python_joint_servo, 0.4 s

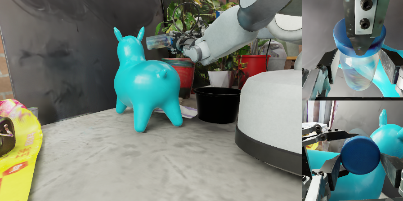R joints -72 57 -2 118 2 -7 -6, 431 29 396, 72 67 -15, 68 -66 31, 58. L joints 80 -66 2 -103 63 10 -31, 453 56 388, 93 -31 21, 11 -31 -95, 53. Camera -193 794 295, 70 -69 -20, -70 -71 0
right.servo_j([-1.255, 0.987, -0.036, 2.059, 0.037, -0.114, -0.096])
right.gripper.move(0.058)
left.servo_j([1.400, -1.148, 0.029, -1.797, 1.093, 0.167, -0.533])
left.gripper.move(0.053)

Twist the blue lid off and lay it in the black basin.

right.servo_j([-1.098, 0.831, -0.239, 2.061, -0.730, -0.133, -0.030])
right.gripper.move(0.018)
left.servo_j([1.400, -1.147, 0.028, -1.798, 1.091, 0.169, -0.533])
left.gripper.move(0.013)
